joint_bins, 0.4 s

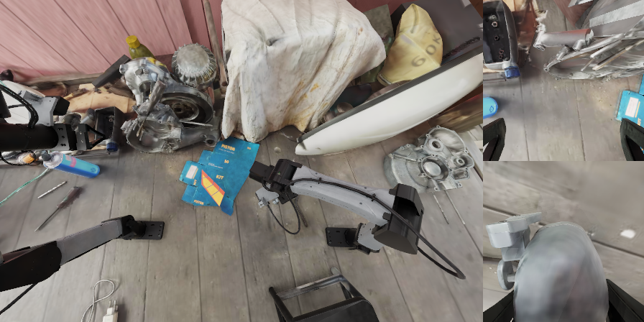R joints 63 114 89 -75 10 -56, 176 -152 67, 7 -23 -97, 87 49 -6, 61. L joints 13 76 98 -84 7 11, 271 480 304, 48 0 -87, 2 -100 1, 98. Camera 59 -1 713, 34 3 -94, 3 -100 -2

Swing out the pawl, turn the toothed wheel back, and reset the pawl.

155 122 121 137 165 113 132 128 128 128 128 128 128 255
